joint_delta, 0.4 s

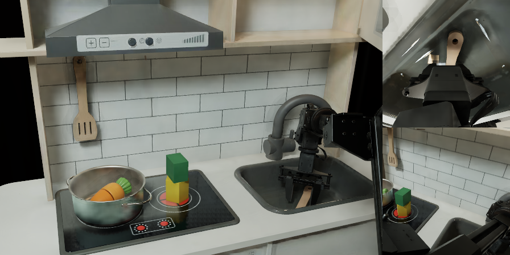R joints -25 37 -23 3 89 18, 362 -156 -39, -17 17 -97, -69 -72 0, 34. Camera -198 325 381, 85 -37 -37, -39 -92 2

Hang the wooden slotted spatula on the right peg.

R526452425500594520501
